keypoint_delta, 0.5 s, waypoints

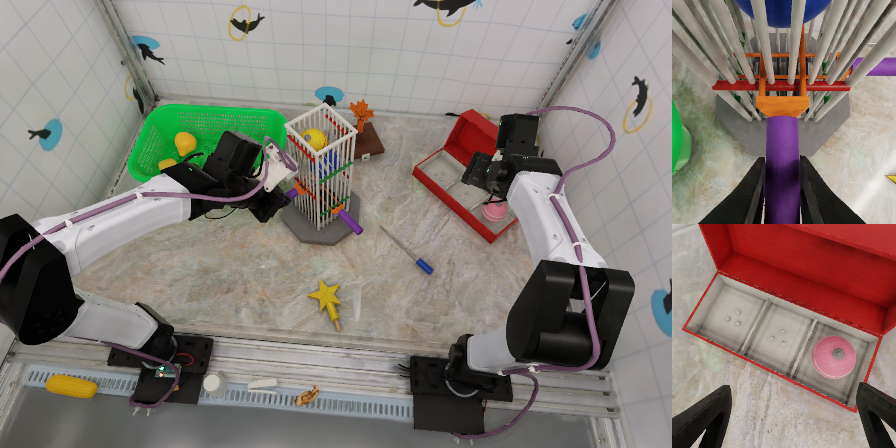R 348 646 513, 23 79 58, 90 6 -43, 72. L -96 671 471, 50 75 42, 64 0 -77, 18. Camera 829, 2 85 52, 100 -2 0

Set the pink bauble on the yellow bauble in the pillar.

R526545511533510488512503468 L500500500488500513511501486
